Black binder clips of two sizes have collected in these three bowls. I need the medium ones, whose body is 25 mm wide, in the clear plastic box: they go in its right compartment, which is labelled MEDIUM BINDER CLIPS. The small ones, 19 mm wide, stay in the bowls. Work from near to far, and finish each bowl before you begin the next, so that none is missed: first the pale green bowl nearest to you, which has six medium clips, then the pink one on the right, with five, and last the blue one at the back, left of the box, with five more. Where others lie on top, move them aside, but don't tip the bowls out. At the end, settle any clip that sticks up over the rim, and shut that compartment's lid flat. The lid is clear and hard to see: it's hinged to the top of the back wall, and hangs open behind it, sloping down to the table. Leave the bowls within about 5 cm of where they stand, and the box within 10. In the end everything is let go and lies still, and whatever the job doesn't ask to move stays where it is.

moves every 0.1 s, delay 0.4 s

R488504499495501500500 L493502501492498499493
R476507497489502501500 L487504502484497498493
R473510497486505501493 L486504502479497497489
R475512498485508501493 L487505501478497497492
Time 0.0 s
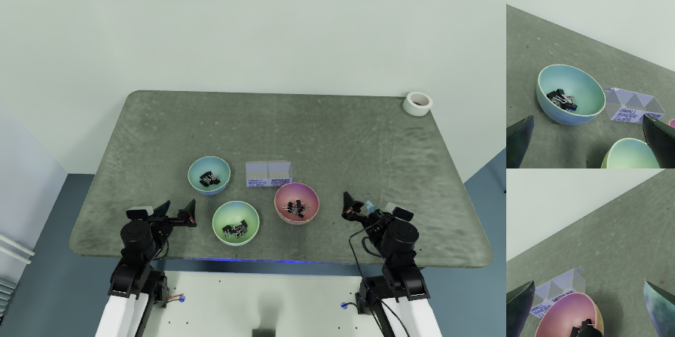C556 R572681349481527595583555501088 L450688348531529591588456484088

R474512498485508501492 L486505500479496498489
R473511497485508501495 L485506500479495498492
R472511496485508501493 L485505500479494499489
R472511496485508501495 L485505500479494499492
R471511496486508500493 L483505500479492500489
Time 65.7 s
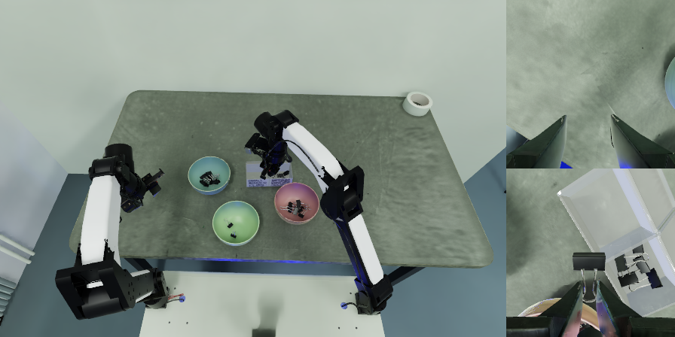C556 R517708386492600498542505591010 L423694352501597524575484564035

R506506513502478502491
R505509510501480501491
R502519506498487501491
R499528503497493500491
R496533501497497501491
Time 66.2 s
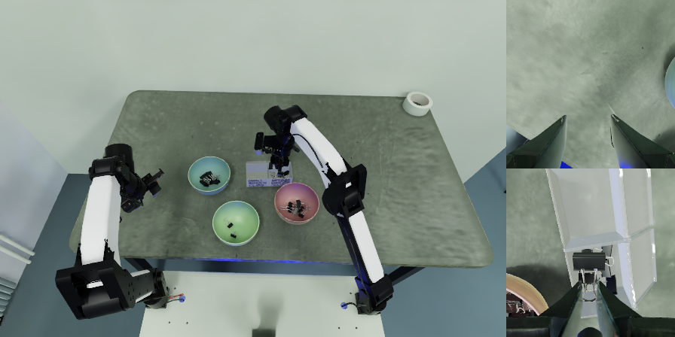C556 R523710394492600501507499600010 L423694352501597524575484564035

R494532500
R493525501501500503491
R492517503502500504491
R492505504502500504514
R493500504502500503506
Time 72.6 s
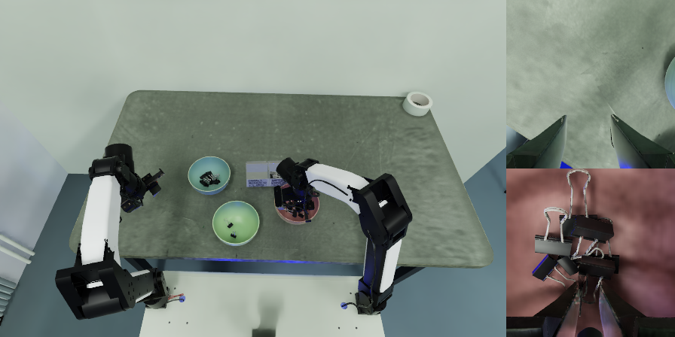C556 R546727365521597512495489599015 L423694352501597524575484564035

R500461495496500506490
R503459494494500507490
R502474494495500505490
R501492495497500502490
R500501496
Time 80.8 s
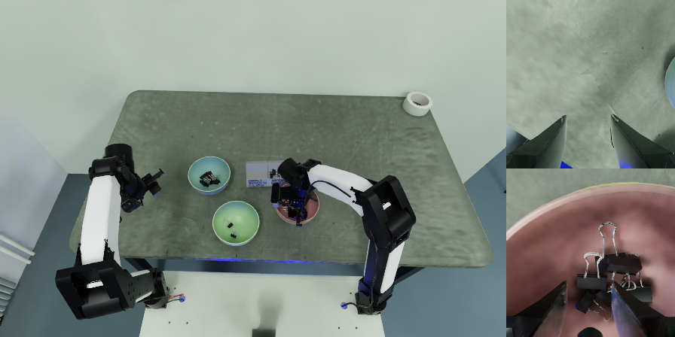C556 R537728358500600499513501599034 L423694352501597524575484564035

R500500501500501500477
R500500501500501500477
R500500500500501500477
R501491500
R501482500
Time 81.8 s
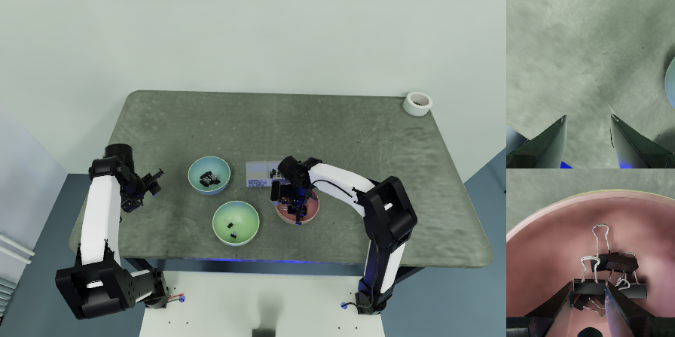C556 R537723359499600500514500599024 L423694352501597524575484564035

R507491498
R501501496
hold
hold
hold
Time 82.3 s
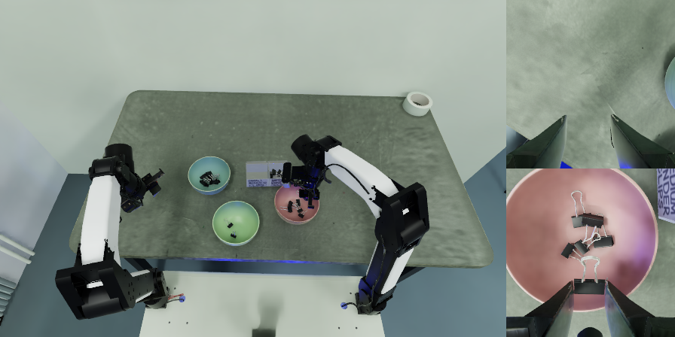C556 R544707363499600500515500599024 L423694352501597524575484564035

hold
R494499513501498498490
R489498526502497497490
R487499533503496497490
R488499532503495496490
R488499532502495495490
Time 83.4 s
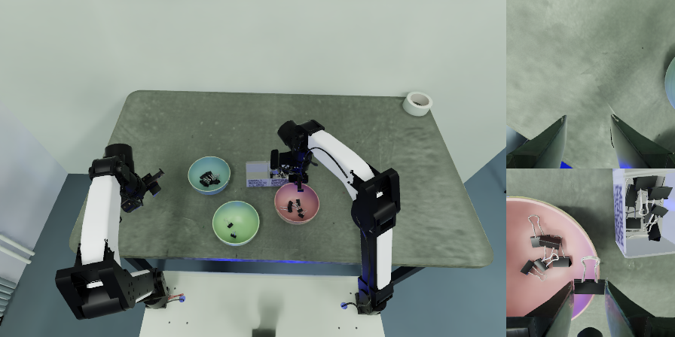C556 R536707381504600504506496600024 L423694352501597524575484564035

R493517522502496495490
R498527513499497495490
R500532505498499497490
R502532501
R501525502
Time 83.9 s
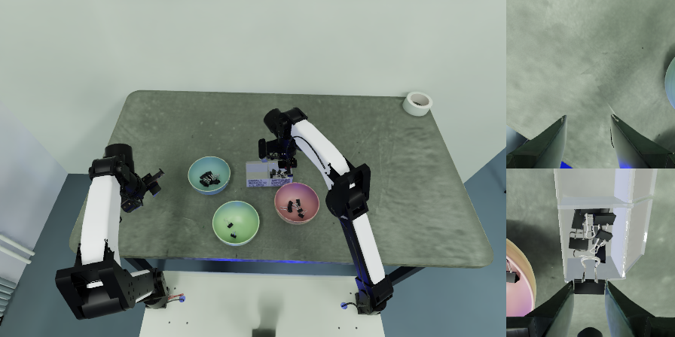C556 R530710395511599510497490599024 L423694352501597524575484564035

R500517505
R499507506503500501514
R500502504502500500506
R501499503
R501499503
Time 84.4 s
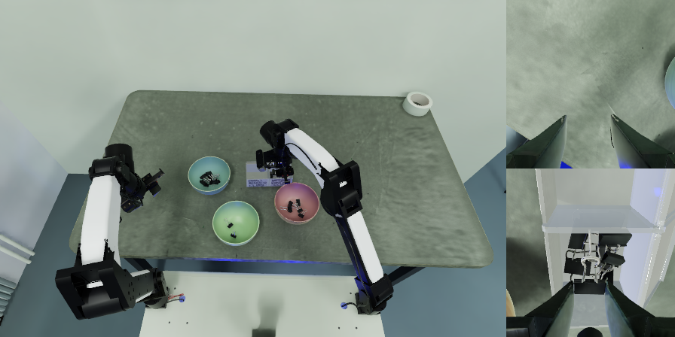C556 R530724395514599507495494600024 L423694352501597524575484564035

R502499503
R502499502
R501500502
R501486501499500502500
R501472501497500505500
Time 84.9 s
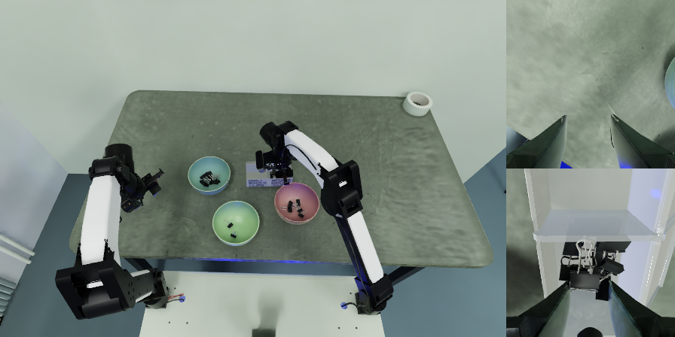C556 R530725396513599508495493600030 L423694352501597524575484564035

R502459498497500508500
R504454495498500510500
R502471495499500507500
R500489496499499503500
R498503496
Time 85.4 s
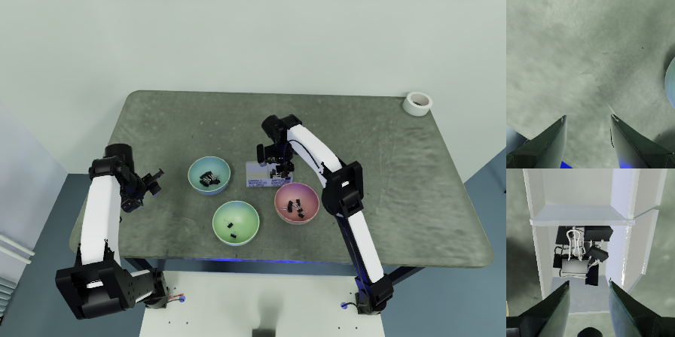C556 R530715398508599509496492600030 L423694352501597524575484564035

R498504497
R498503497
R498503497
R499502498
hold
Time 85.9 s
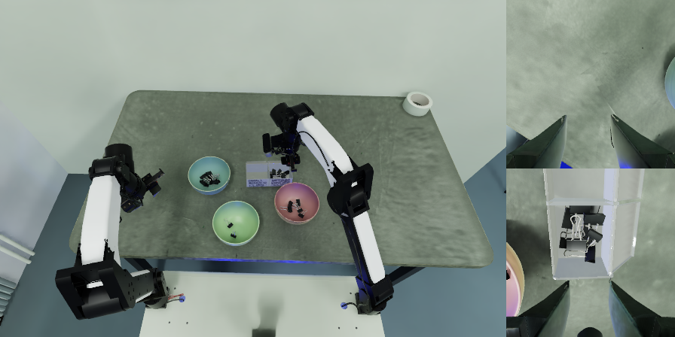C556 R531707397502600509496491600030 L423694352501597524575484564035

hold
hold
R504499488500498501500
R508499477500496501500
R509495474502495502504
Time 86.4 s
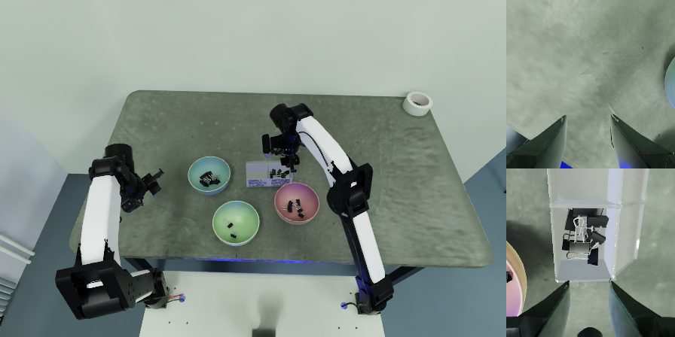C556 R531707396502600508495492600030 L423694352501597524575484564035

R508495475504495502500
R509498474503494502505
R509499474503494502500
R509499476503495502500
R507499480503495502500
R505499485503496502500
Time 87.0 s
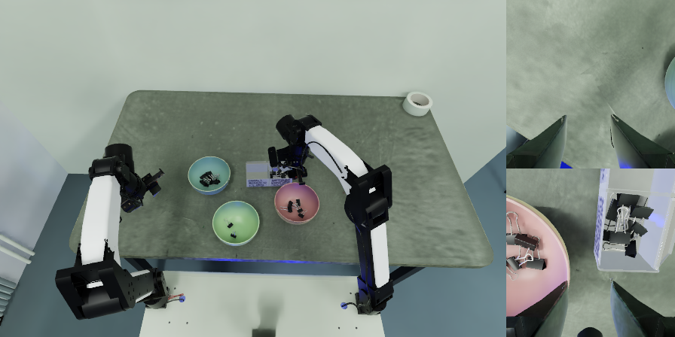C556 R536708382501600507488494599034 L423694352501597524575484564035

R502499493502498501500
R501499494502498501500
R502500493
R503499492502498501500
R502498494
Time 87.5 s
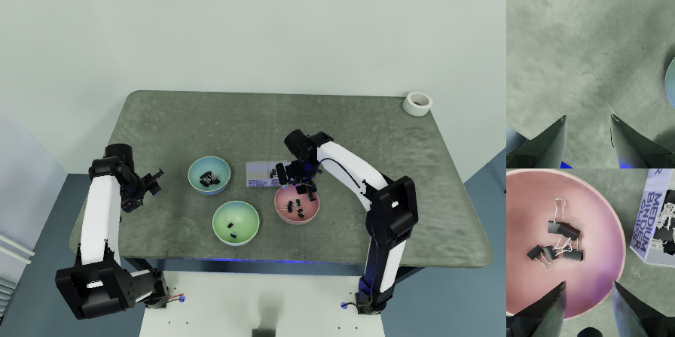C556 R540708372499600508482492598035 L423694352501597524575484564035

R502498495
R501498495501499501500
R502499495501498501500
R501499496
R500498499
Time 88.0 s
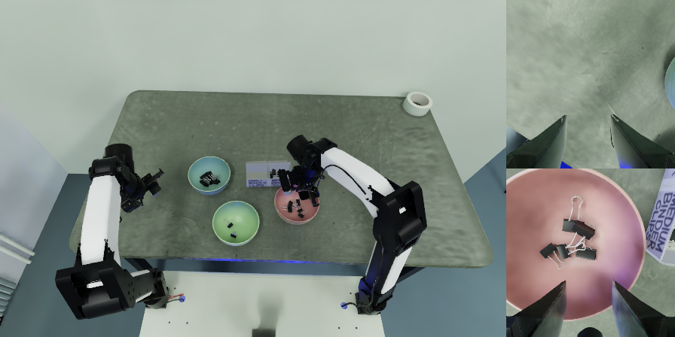C556 R541709367499600509479491597035 L423694352501597524575484564035

R499498501
R499498501
R499497501
R499497502
R499498502
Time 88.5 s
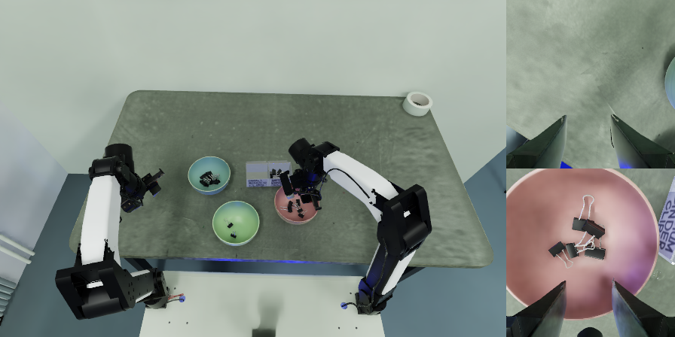C556 R542710365498600509478491597035 L423694352501597524575484564035

hold
hold
hold
hold
hold
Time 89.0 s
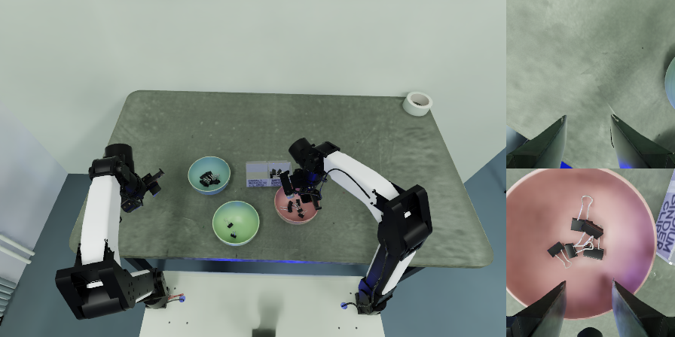C556 R542709366498600510478490597035 L423694352501597524575484564035

hold
R497500505501508501500
R495499510501517502500
R493500513501523502500
R493501513500524502500
R494501513500524502500
R495501512500524502500
R495502512501525502500
R495503512501525502500
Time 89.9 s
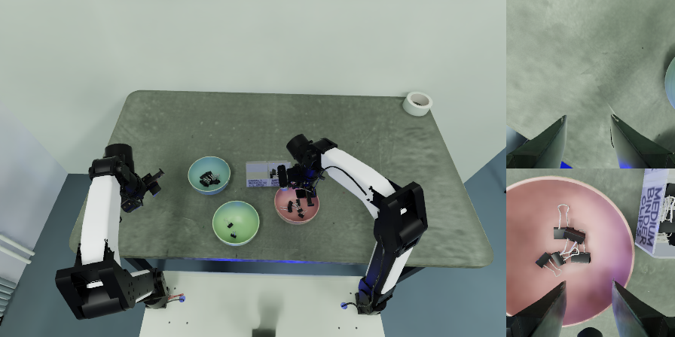C556 R539708370497599512500488599035 L423694352501597524575484564035

R495502514501524502500
R494502515501524502500
R495502514501525502500
R496503513500525502500
R495503513500524502500
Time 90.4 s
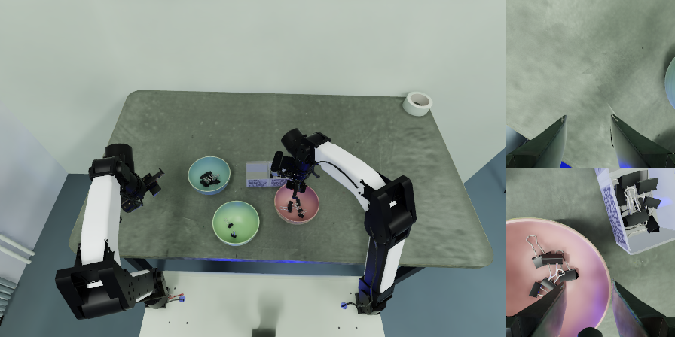C556 R535709376496599514536488593035 L423694352501597524575484564035

R495504513500524502500
R496504513501525502500
R496504513501525502500
R495504514501524503500
R495505514501524503500
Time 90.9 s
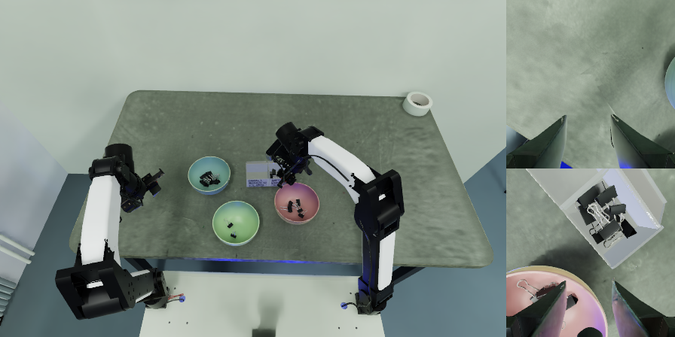C556 R531709383496599516567491574035 L423694352501597524575484564035

R496505513501523502496
R497505511501520502500
R499504509500517501500
R500503506500511500500
R501503506500509499500
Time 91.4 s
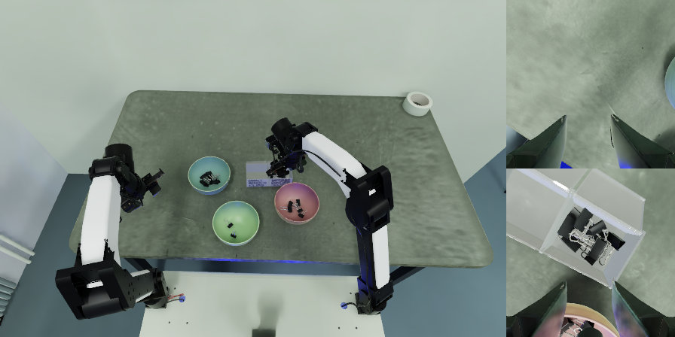C556 R528711389496598518589496545034 L423694352501597524575484564035

R501504507501510500500
R500505507501512500500
R500504509501513500500
R501504507501509499500
R503503503501505498500
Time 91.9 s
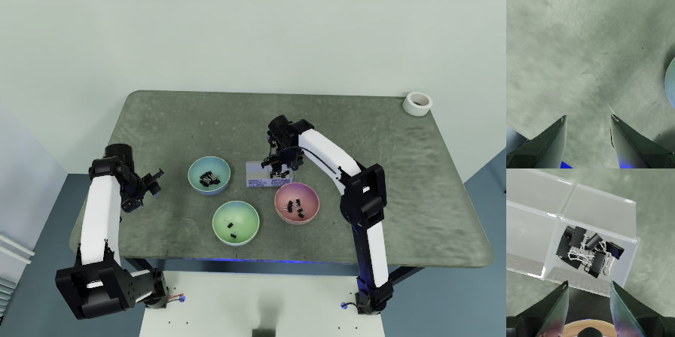C556 R526711392496598518596499529032 L423694352501597524575484564035

R504503502501503498500
R504502502
R503502502
R503501502
R502501502
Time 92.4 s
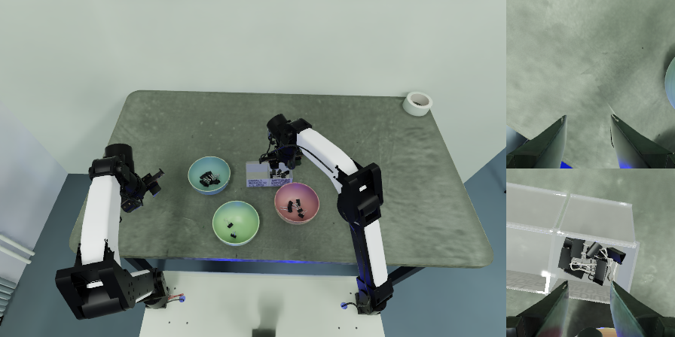C556 R525712394496598519598501519032 L423694352501597524575484564035

hold
hold
hold
hold
R500509506499499502494
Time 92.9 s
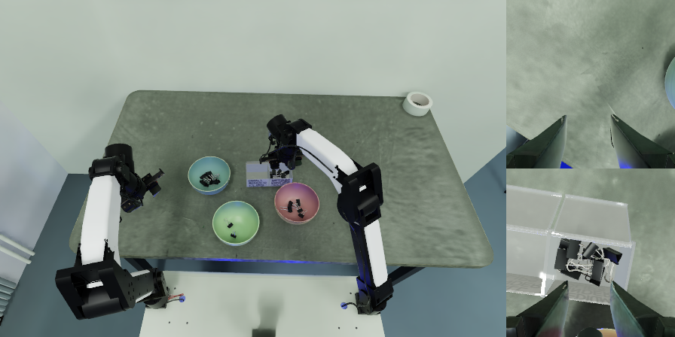C556 R526712394497598520598499518032 L423694352501597524575484564035

R500516510499499503494
R499513509499499503500
R499510507
R497510504
R497510504
R499509503
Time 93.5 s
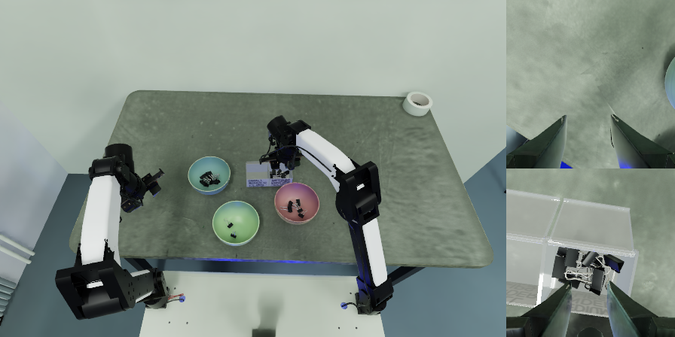C556 R526717397496598519599501517026 L423694352501597524575484564035

R499507503
R499507502
R499508502
R499508502
R499506501
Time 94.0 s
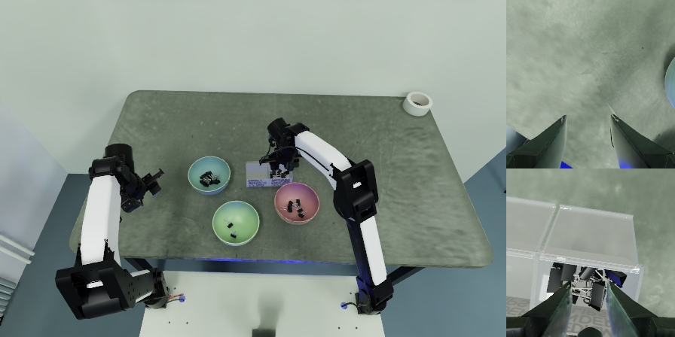C556 R526721399495598520598501517026 L423694352501597524575484564035

R500503501
R500501500
hold
hold
hold
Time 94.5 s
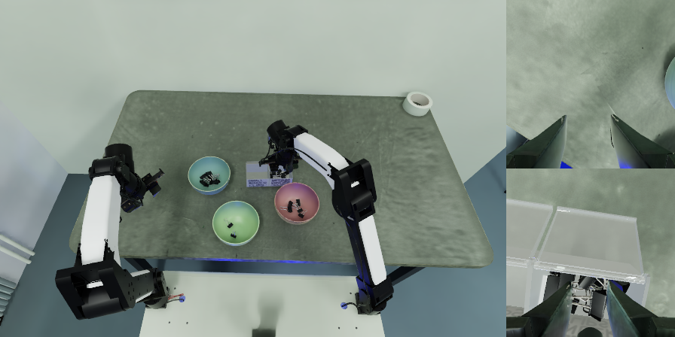C556 R525723399495598520598501517026 L423694352501597524575484564035

hold
hold
hold
hold
R499504501
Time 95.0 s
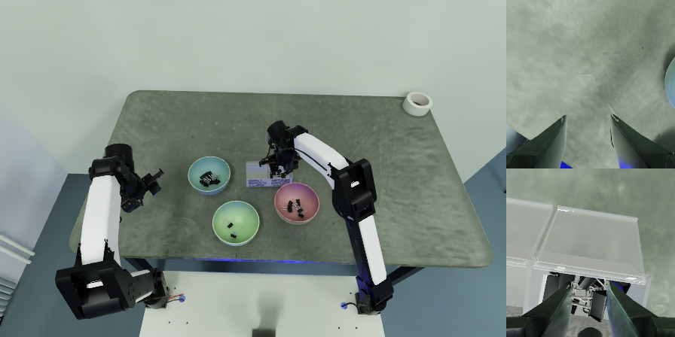C556 R525724399495598519598502518026 L423694352501597524575484564035

R499508502
R499511502
R499512501
R499507501
R500505500
R500504499500500500474
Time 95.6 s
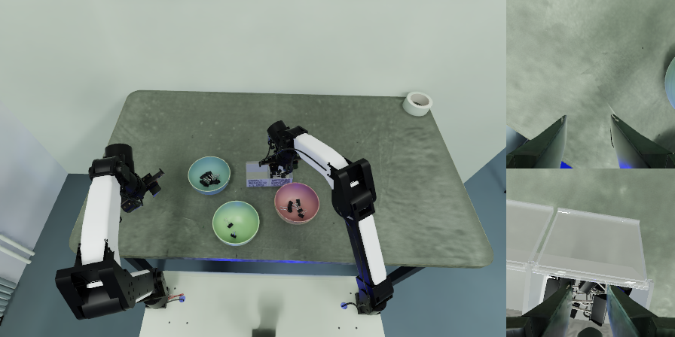C556 R525726400494598519598502518026 L423694352501597524575484564035

R500504499500500500474
R501503498499500500487
R501503498499500500490
R501503498499500500490
R501503498499500500490
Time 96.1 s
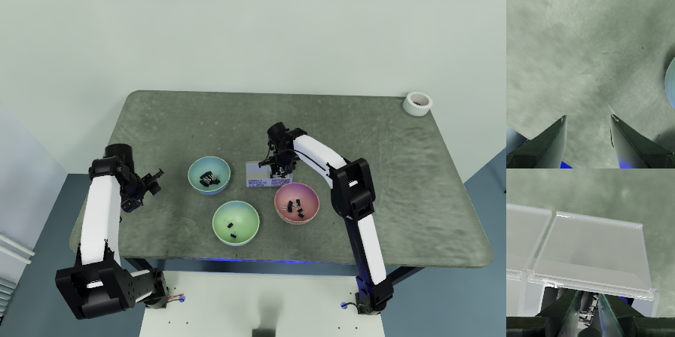C556 R525727401494598521598503518011 L423694352501597524575484564035

R502497498
R503491498
R503486498
R502481500
R501473497500500500490
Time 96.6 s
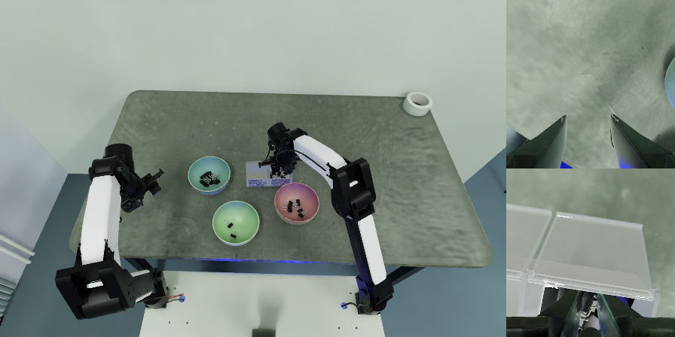C556 R525727401493598521598503518011 L423694352501597524575484564035

R502469494498500499490
R502466488497500499490
R501465485496500499490
R499475489
R499488495
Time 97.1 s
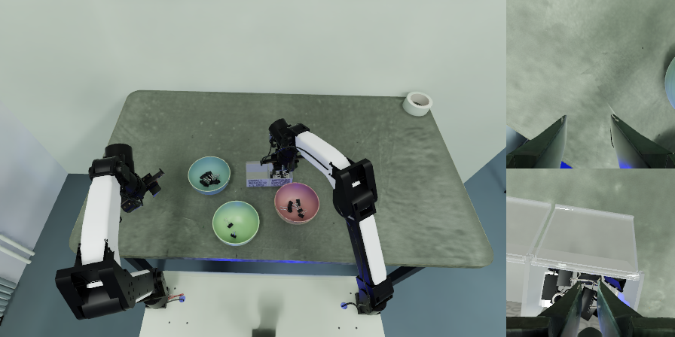C556 R526720398495598517598502518011 L423694352501597524575484564035

R500496499
R499496501
R499496501
R499496501
R499496501
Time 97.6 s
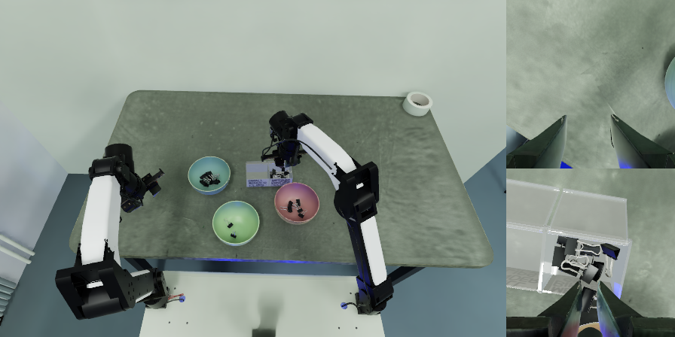C556 R527712394496599512598501519011 L423694352501597524575484564035

R499496501
R499498501
hold
hold
hold
R503494489499495499490
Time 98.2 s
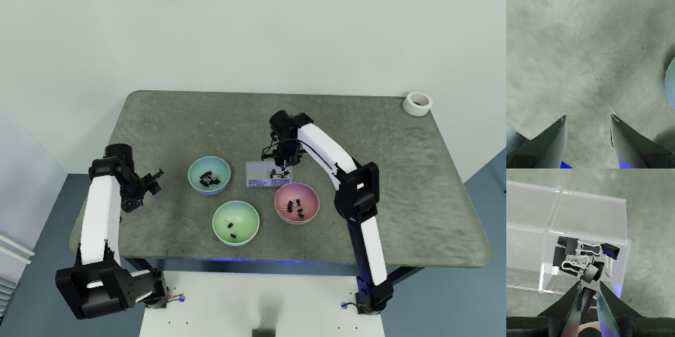C556 R527711395496599513598502518011 L423694352501597524575484564035

R507489477498490498490
R510491469497486497490
R511496466496486497490
R511500466496485497490
R510500467497485497490
R509500468497485498490
R510501468497486498490
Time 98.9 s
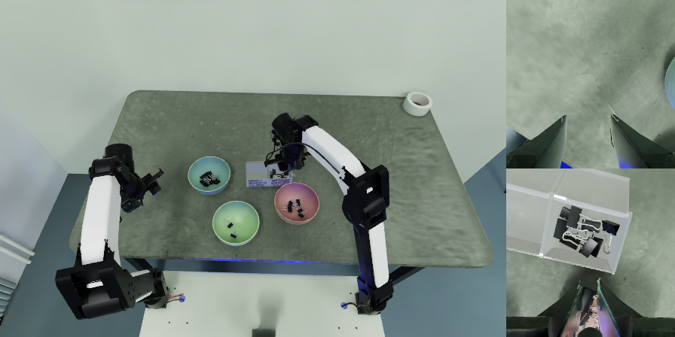C556 R530707384497600509595500530011 L423694352501597524575484564035

R510502468497486498490
R510503468497486499490
R509508470496487499490
R508513472496487499490
R504523483498491500490
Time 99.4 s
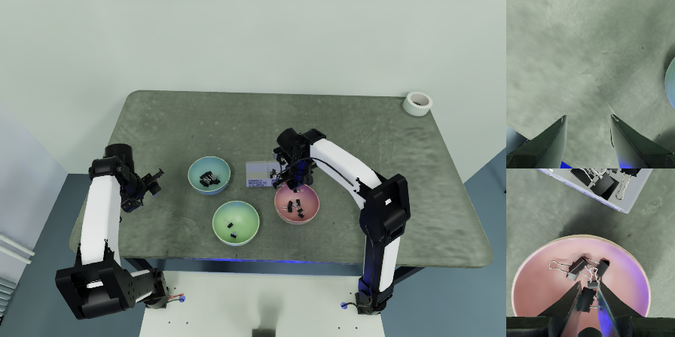C556 R535707367500600504587499550011 L423694352501597524575484564035

R501529494499495500490
R499531502
R498530503
R499524503
R500519502
